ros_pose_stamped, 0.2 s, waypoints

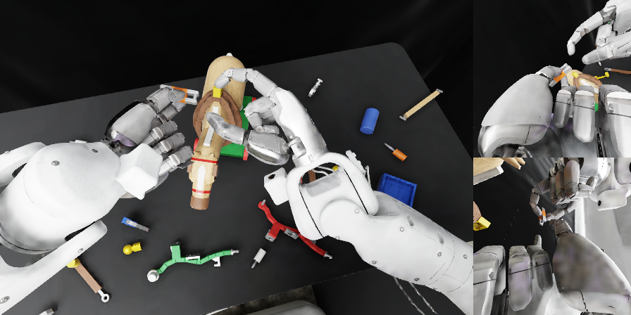R 485 17 345, 42 91 -1, -91 41 -10, 38, tips -43 -77 196, -39 -123 196, -18 -80 94, 2 -81 88, 23 -81 82. L 507 66 344, 60 -80 3, 3 -1 -100, 6, tips -35 92 189, -36 106 190, -17 77 97, 3 78 91, 24 78 85. Camera 265 36 727, 33 -7 -94, -21 -98 0
right_pose: {position: {x: 0.4849, y: 0.0172, z: 0.3449}, orientation: {x: -0.411, y: 0.577, z: 0.352, w: 0.611}}
right_gripper: {position: 0.0383}
right_thumb: {thumb_x: -0.0428, thumb_y: -0.0769, thumb_z: 0.1956}
right_index: {index_x: -0.0393, index_y: -0.1231, index_z: 0.1958}
right_middle: {middle_x: -0.0183, middle_y: -0.0797, middle_z: 0.0939}
right_ring: {ring_x: 0.0018, ring_y: -0.0806, ring_z: 0.0878}
right_little: {little_x: 0.0230, little_y: -0.0811, little_z: 0.0819}
left_pose: {position: {x: 0.5073, y: 0.0656, z: 0.3443}, orientation: {x: -0.215, y: 0.662, z: -0.679, w: 0.233}}
left_gripper: {position: 0.0064}
left_thumb: {thumb_x: -0.0350, thumb_y: 0.0918, thumb_z: 0.1890}
left_index: {index_x: -0.0360, index_y: 0.1064, index_z: 0.1905}
left_middle: {middle_x: -0.0172, middle_y: 0.0773, middle_z: 0.0974}
left_ring: {ring_x: 0.0026, ring_y: 0.0776, ring_z: 0.0914}
left_little: {little_x: 0.0241, little_y: 0.0783, little_z: 0.0850}

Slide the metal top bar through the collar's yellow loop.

right_pose: {position: {x: 0.4879, y: 0.0231, z: 0.3449}, orientation: {x: -0.415, y: 0.574, z: 0.353, w: 0.612}}
right_gripper: {position: 0.0303}
right_thumb: {thumb_x: -0.0411, thumb_y: -0.0806, thumb_z: 0.1945}
right_index: {index_x: -0.0383, index_y: -0.1197, index_z: 0.1951}
left_pose: {position: {x: 0.5072, y: 0.0656, z: 0.3441}, orientation: {x: -0.216, y: 0.662, z: -0.679, w: 0.233}}
left_gripper: {position: 0.0000}
left_little: {little_x: 0.0240, little_y: 0.0784, little_z: 0.0850}
